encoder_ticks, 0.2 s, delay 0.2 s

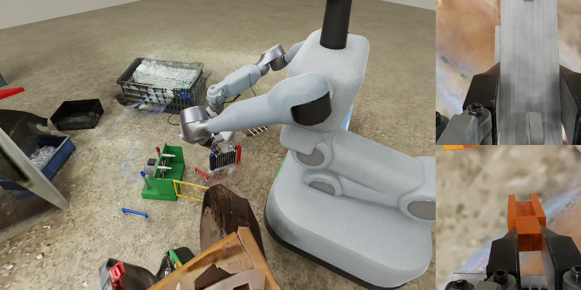R joints -9 62 -55 72 149 -7 67, 471 -128 124, 0 0 -100, -57 -82 0, 14. L joints -2 -74 88 -55 -28 -17 50, 373 -28 108, -36 -44 -82, -77 64 0, 29. Camera -36 773 1090, 34 -62 -71, -88 -48 0
1941,2750,1424,2867,3740,1972,2807,14,2020,1201,3054,1417,1731,1859,2621,29

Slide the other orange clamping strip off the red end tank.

1922,2777,1445,2823,3711,1947,2802,0,2020,1201,3054,1417,1731,1859,2621,0
